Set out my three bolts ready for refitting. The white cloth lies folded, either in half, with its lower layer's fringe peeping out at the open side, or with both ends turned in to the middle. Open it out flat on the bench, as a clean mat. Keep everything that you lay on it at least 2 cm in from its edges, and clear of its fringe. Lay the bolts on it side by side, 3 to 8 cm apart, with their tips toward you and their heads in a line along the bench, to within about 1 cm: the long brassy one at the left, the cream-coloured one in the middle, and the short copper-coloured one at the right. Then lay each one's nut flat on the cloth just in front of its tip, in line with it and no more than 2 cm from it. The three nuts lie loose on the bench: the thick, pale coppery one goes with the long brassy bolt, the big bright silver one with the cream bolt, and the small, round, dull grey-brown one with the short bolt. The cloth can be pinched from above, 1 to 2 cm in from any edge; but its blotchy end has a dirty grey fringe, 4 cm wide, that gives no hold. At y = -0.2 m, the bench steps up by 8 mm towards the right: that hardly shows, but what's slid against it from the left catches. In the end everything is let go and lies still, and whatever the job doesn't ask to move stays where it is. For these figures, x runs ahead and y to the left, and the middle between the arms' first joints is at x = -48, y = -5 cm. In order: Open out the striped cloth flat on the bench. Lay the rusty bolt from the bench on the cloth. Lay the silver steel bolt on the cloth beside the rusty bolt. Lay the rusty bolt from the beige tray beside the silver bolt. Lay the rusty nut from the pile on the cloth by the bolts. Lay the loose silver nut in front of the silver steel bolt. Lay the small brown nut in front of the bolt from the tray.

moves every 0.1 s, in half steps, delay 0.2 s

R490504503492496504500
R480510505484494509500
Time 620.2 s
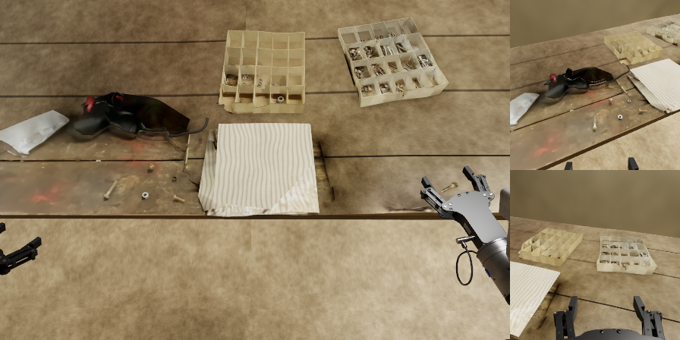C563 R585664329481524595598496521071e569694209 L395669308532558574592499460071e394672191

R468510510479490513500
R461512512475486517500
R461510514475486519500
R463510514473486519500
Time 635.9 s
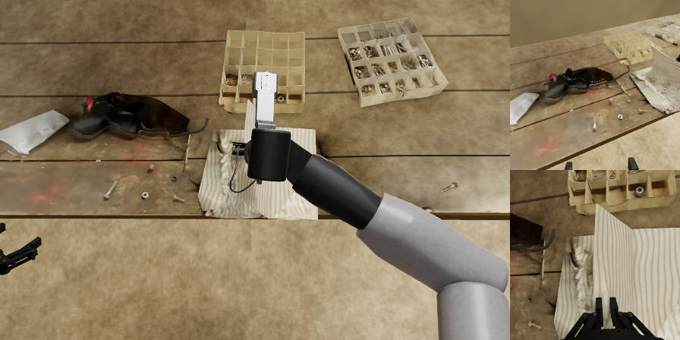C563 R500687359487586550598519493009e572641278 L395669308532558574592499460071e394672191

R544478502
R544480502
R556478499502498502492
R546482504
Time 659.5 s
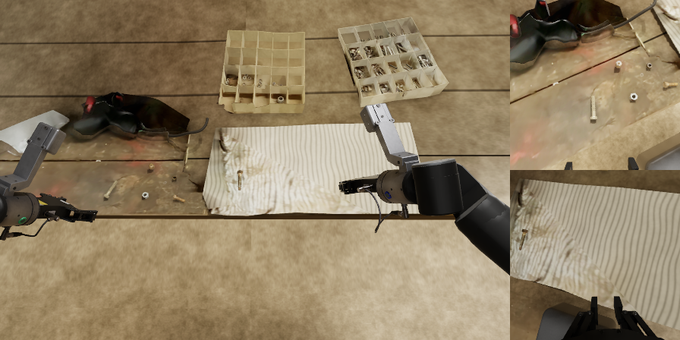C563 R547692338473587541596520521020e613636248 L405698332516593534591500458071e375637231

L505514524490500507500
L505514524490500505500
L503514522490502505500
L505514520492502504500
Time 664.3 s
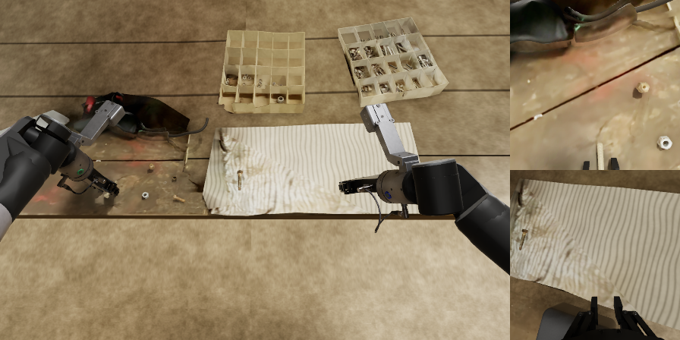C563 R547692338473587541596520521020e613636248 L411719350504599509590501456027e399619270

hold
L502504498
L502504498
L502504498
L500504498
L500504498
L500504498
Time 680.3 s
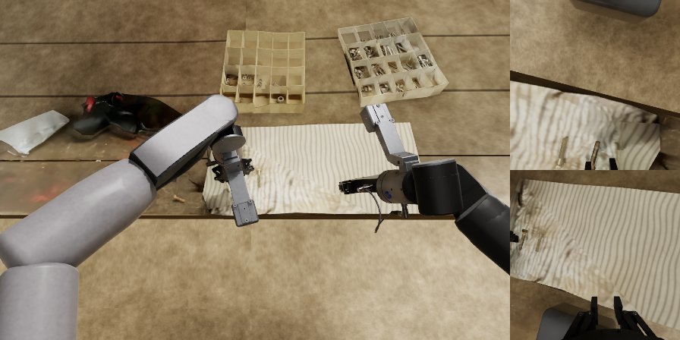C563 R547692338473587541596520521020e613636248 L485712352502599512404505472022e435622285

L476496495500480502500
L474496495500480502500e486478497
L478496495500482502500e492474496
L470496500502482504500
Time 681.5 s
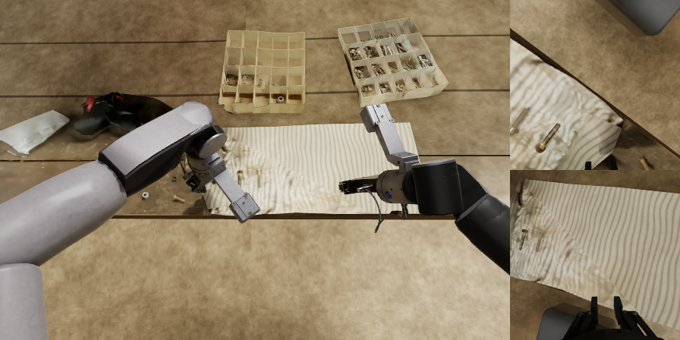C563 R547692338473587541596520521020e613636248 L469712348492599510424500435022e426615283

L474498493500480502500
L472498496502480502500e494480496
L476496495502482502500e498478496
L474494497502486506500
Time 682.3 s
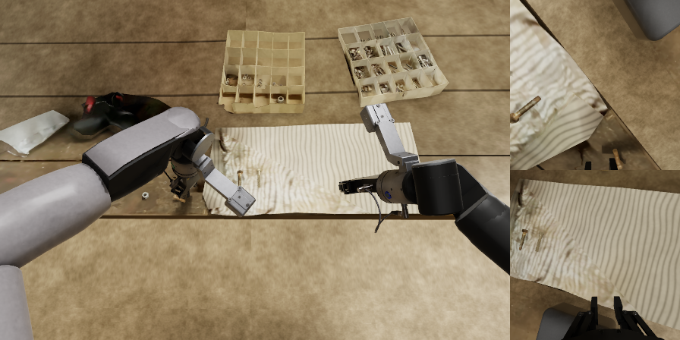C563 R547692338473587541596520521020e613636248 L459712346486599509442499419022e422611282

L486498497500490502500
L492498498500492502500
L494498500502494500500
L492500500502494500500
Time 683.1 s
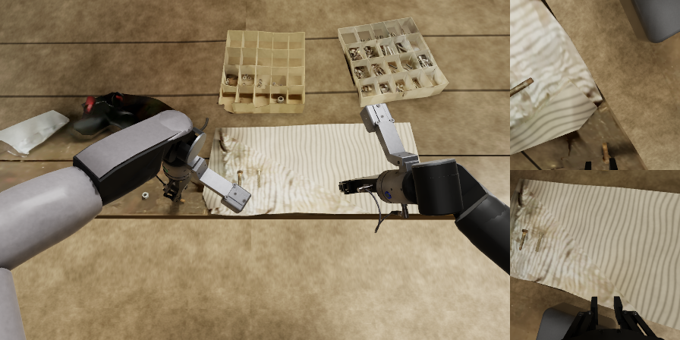C563 R547692338473587541596520521020e613636248 L455712344483598509451499413022e420611281

L492502500502492500500
L492500500500492500500
L492502498500494500500
L492502498500494502500
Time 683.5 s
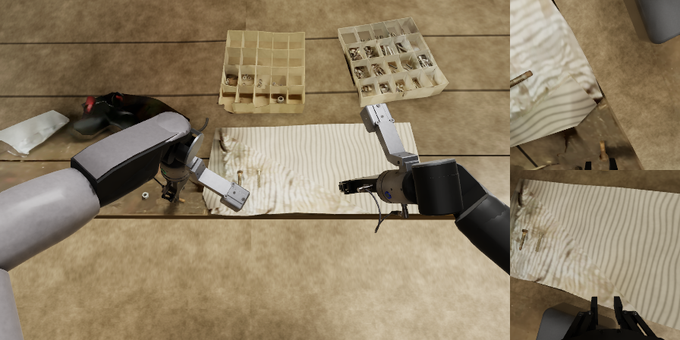C563 R547692338473587541596520521020e613636248 L453712344482598509455500411022e419611281

L492502498502494502500
L492502498502494500500
L496502498
hold
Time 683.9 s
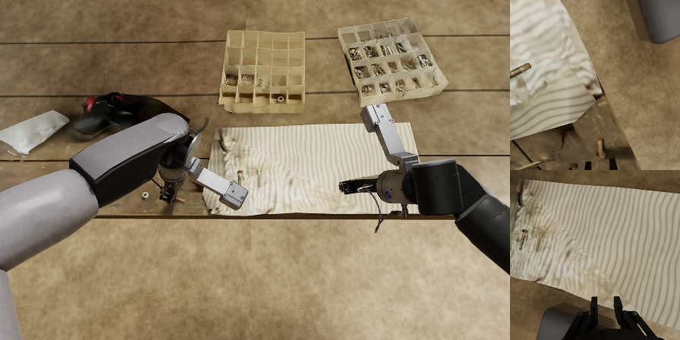C563 R547692338473587541596520521020e613636248 L451713344481598509459500409022e419611281

hold
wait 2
L502504500
L504508500
L506512498
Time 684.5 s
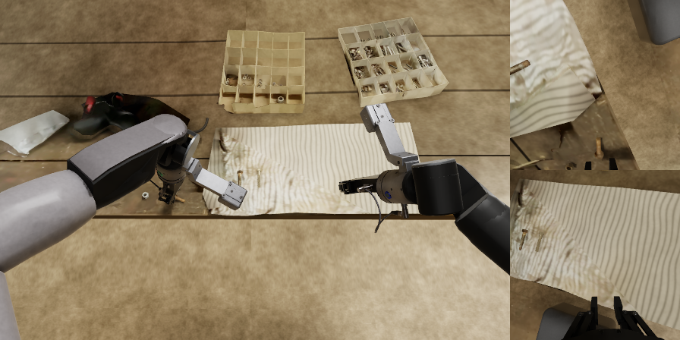C563 R547692338473587541596520521020e613636248 L451713344481598509460501408022e418611280

L506512500
L504510500
L504508500500498500500
L504508500
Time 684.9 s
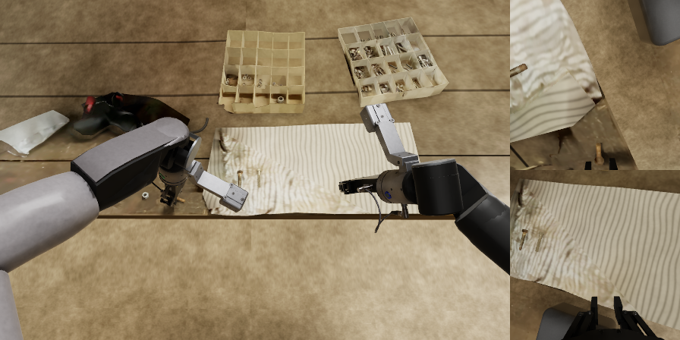C563 R547692338473587541596520521020e613636248 L452715343481598509460500408022e419612281

L506508502
L506508502
L506508500
L504508500
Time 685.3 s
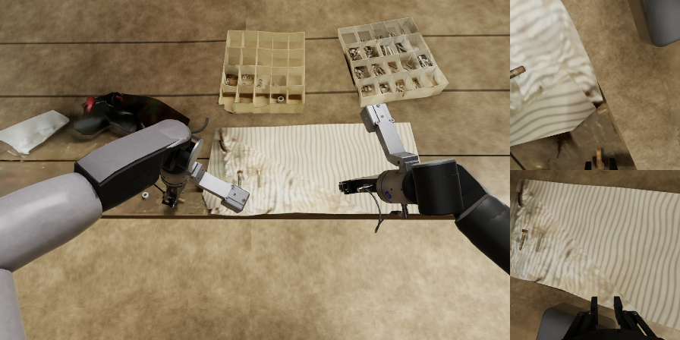C563 R547692338473587541596520521020e613636248 L452717343481598508461500408022e419613281

L506510500
L506510500
L504506500
hold
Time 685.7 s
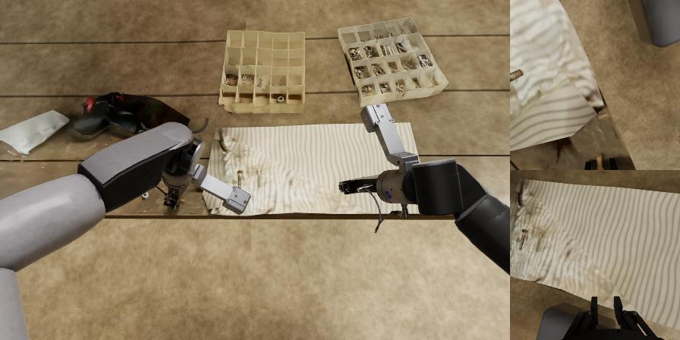C563 R547692338473587541596520521020e613636248 L453719343481598508461500408022e420614281

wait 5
L502502500500498500494
L502504500500498500494
L500504500498500500489
L500502498498500500491
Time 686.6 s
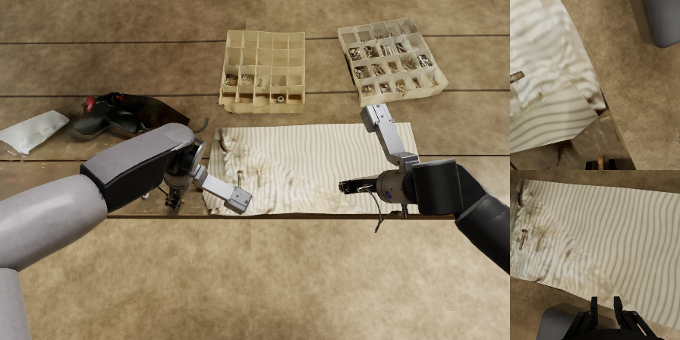C563 R547692338473587541596520521020e613636248 L453719343481598509461501408017e420615282

L500502498500500500493
L500500498500500500494
L500500498500500500495
L500488498500500500495
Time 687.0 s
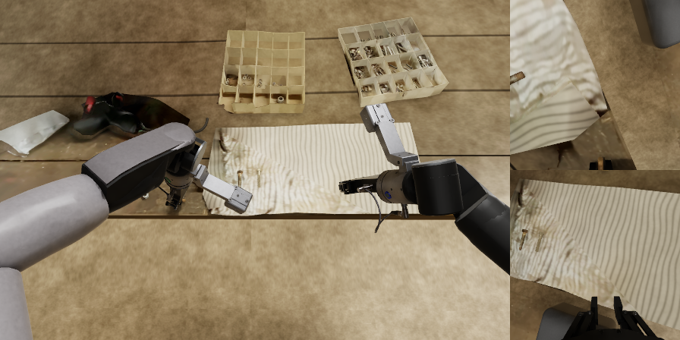C563 R547692338473587541596520521020e613636248 L453720343481598508462500408011e421615282

L500476498500500500504
L496476502
L506478508502506500500
L516478507500510498500
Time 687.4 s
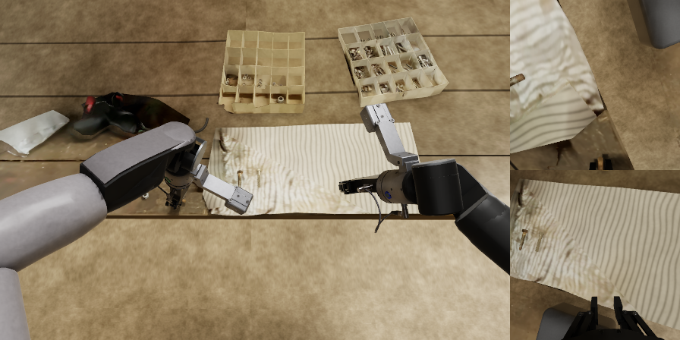C563 R547692338473587541596520521020e613636248 L453717343481598508461500408011e420614282

L523476509500512498500
L525476511502514498500
L523476511502514498500
L527482511502514498500
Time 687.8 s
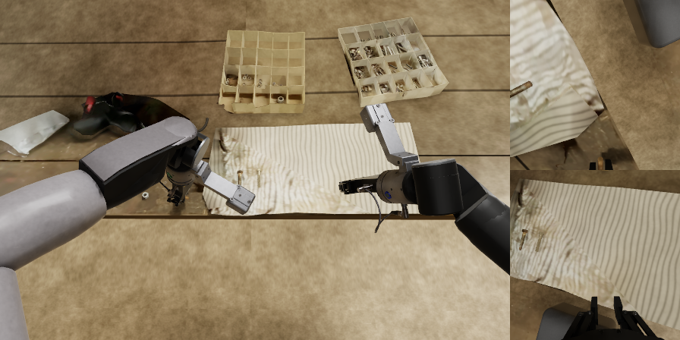C563 R547692338473587541596520521020e613636248 L457714343483598509453500411011e421612282

L529488510502516498500
L531492510504518498500
L529494512504516498500
L525494511502512498500
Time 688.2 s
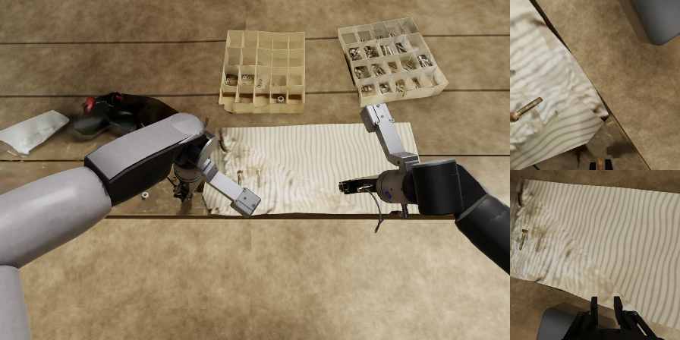C563 R547692338473587541596520521020e613636248 L462712345486598512444502417011e423611282

L525494511502514498500
L527496511502516498500
L531496510502516498500
L531496512504516498500
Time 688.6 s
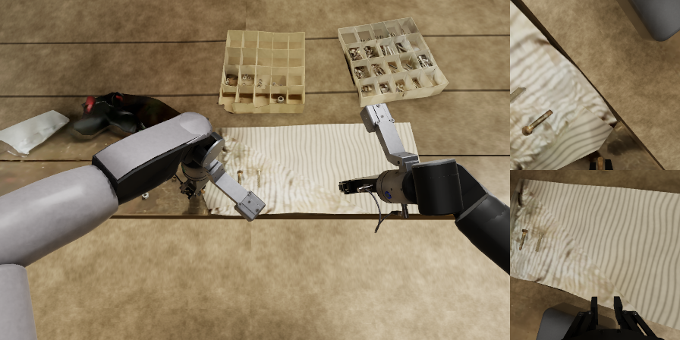C563 R547692338473587541596520521020e613636248 L467712346489598513435503424011e425611283

L525496511504512498500
L525498509502514498500
L527496511502516498500
L531496510504516498500
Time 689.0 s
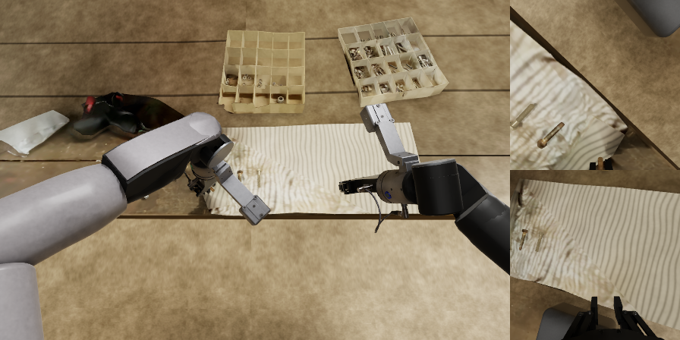C563 R547692338473587541596520521020e613636248 L473712347492598515427505431011e428611283

L531496510504516498500
L524498507502514498500
L525496509504512498500
L527496511504514500500
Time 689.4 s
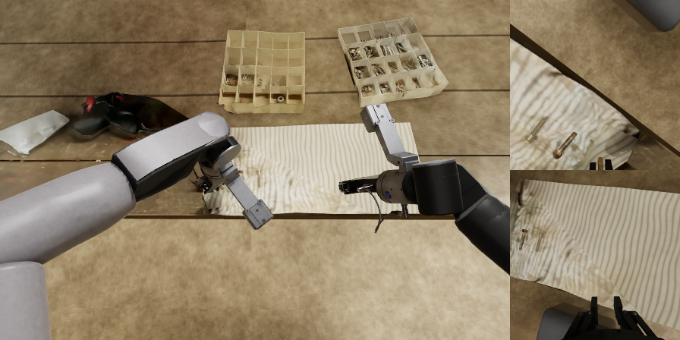C563 R547692338473587541596520521020e613636248 L478712348495598517420506440011e430612284

L531496510504518500500
L531496510504518498500
L523498509502512498500
L525498511504512500500
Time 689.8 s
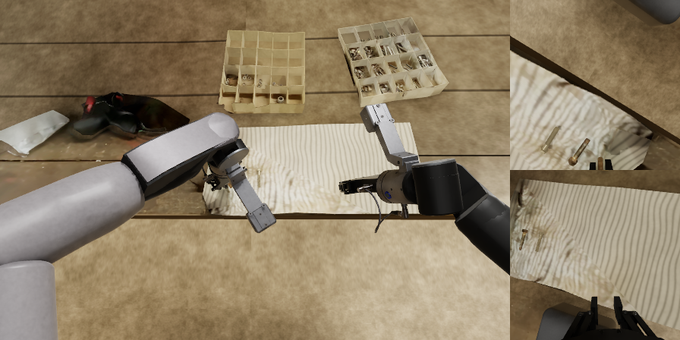C563 R547692338473587541596520521020e613636248 L484712350498598520414508450011e433612284

L529496510504516500500
L530496508504516498500
L529496510504516498500
L523498509504512500500
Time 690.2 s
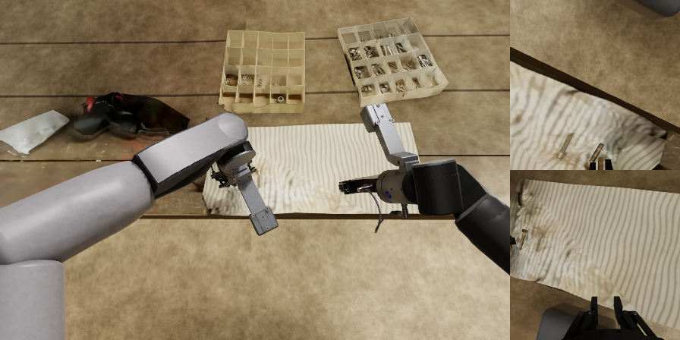C563 R547692338473587541596520521020e613636248 L489712351501598522409510459011e436613285

L525496509504512500500
L527496511504516500500e508516502
L529498510506516500500e508518504
L532500506504514498500
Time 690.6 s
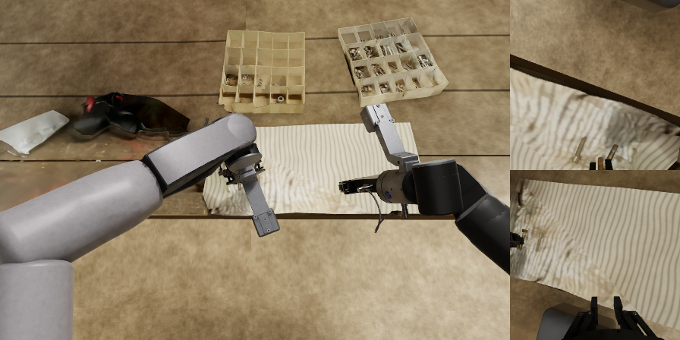C563 R547692338473587541596520521020e613636248 L494711353503597524405510470011e438614285

L526498507504512500500
L525496509504514500500
L527496509504516500500
L527498511506514500500
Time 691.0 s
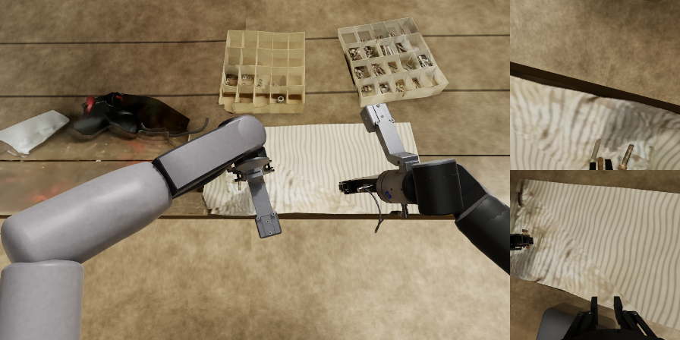C563 R547692338473587541596520521020e613636248 L500711353506596526403512480011e441616286

L525500509506514500500e508518502
L520500507504512500500e506520502
L516498503
L512500507502506500500
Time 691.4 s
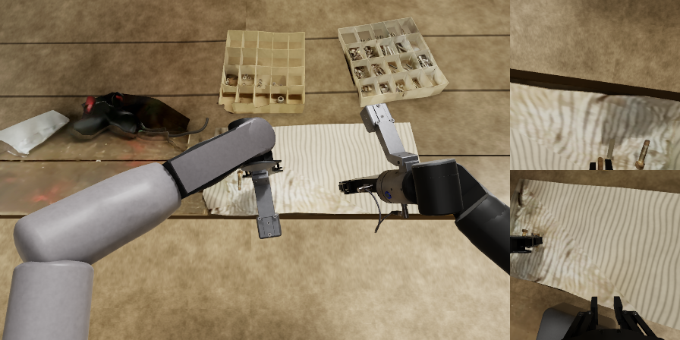C563 R547692338473587541596520521020e613636248 L504712354509596528401512491011e443618286

L514502507504508500500
L514504505504508500500
L512506505502508502500
L510506505502506502500e506520500
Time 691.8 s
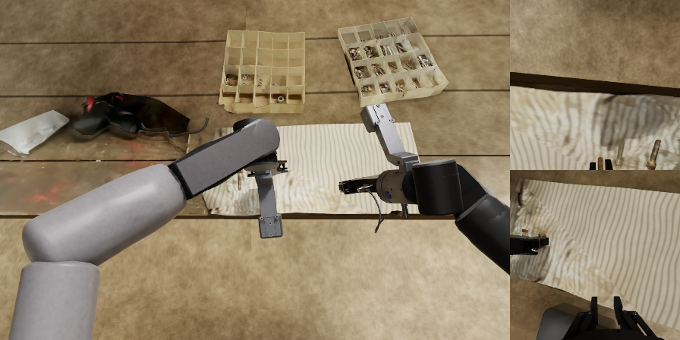C563 R547692338473587541596520521020e613636248 L507712355511595529401513496011e445620286

L510504505502504500500e500520500
L512504503502504498500
L506500508
L508500504502504500500
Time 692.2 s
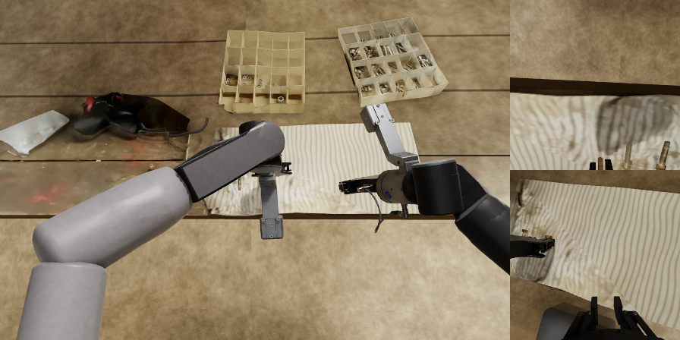C563 R547692338473587541596520521020e613636248 L509714356511595530401512500011e446622286

L508502504502506500500
L506504506
L504502506502504500500e500516500
L502502504e496518500
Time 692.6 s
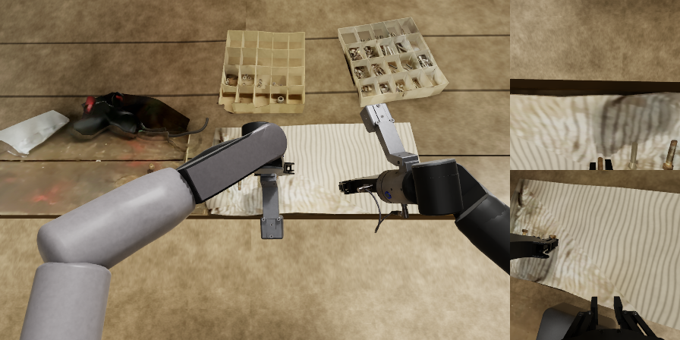C563 R547692338473587541596520521020e613636248 L511715356513595530401512503011e447624286

L502506500
L498508502
L496506504
L498506504
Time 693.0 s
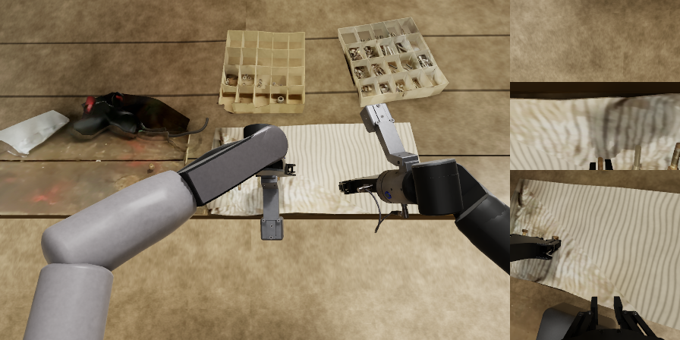C563 R547692338473587541596520521020e613636248 L512716356513594530401512505011e447626286

L498504504
L498502504
L498498504e500510500
L500498504
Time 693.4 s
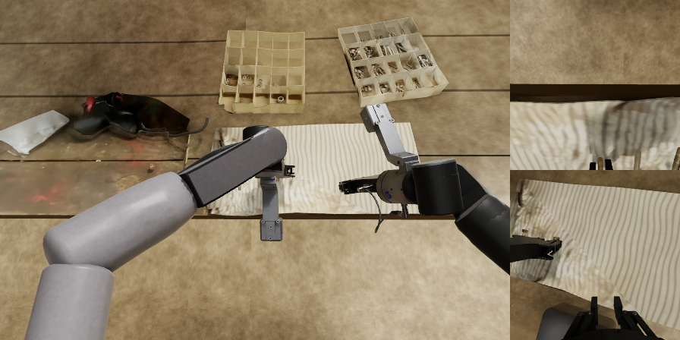C563 R547692338473587541596520521020e613636248 L511717356513594530401513505011e447627286

hold
hold
hold
hold
